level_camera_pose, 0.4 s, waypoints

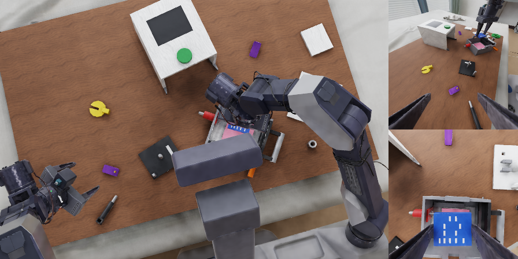R 119 1219 206, 0 100 1, 96 1 -28, 55. L -262 1152 59, 46 79 41, 73 -7 -68, 77. Camera 1342, 0 99 15, 100 0 0
R530805302500600501596501472055 L435788265546579541573493432077

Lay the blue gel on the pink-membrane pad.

R529810297500600500595500469015 L435788265546579541573493432078
